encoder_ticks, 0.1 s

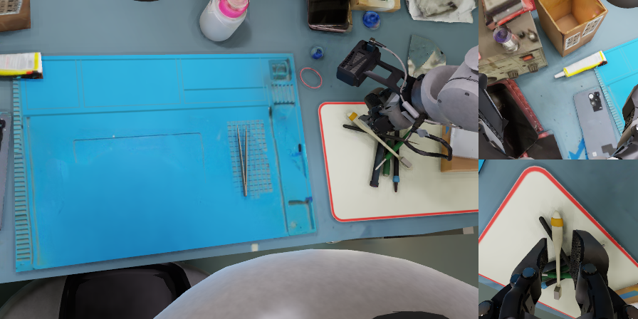R joints -148 38 110 -105 0 0 32, 345 -329 51, 8 7 -99, 72 -70 1, 23. L joints 109 -79 -122 -134 51 -30 -61, 356 336 219, 78 -24 -58, -29 -96 -1, 121. Camera 141 191 852, 15 -33 -93, -6 -94 33
361,2480,3303,859,2051,2045,2414,23,3285,1144,664,528,2629,1706,1357,121

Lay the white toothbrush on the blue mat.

313,2497,3312,886,2048,2047,2389,23,3285,1144,664,528,2629,1706,1357,121
